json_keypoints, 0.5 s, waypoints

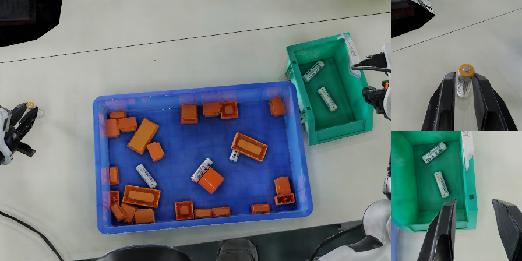R 333 -375 118, 49 4 -87, 8 -100 -1, 33. L 378 235 53, 78 -46 -41, -49 -87 4, 14. Camera 75 -42 932, 26 -2 -97, -9 -100 0
{"right": {"points": [274.3, -380.0, 222.3, 330.8, -348.4, 117.8, 334.9, -401.3, 117.5]}, "left": {"points": [283.4, 290.0, 103.0, 369.2, 219.8, 54.0, 385.9, 249.3, 52.8]}}

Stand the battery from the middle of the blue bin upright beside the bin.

{"right": {"points": [274.4, -379.9, 222.3, 330.8, -347.8, 117.8, 335.0, -401.7, 117.5]}, "left": {"points": [282.7, 291.4, 99.4, 371.6, 226.8, 50.1, 381.5, 244.1, 49.5]}}
